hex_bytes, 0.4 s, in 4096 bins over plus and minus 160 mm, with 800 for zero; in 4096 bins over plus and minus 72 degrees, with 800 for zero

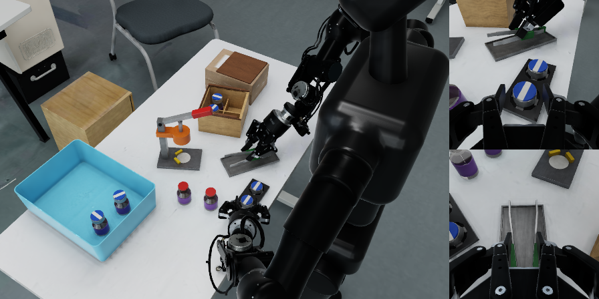R 82 1029 900, -62 75 -23, -35 0 94, 37. L 72 1030 718, 12 44 89, 99 1 -14, 53. Camera 1068, 1 75 66, 100 -1 0

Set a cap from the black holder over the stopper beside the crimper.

7BD7F58648028057FE96D7C97F58947FC8017FAFFF
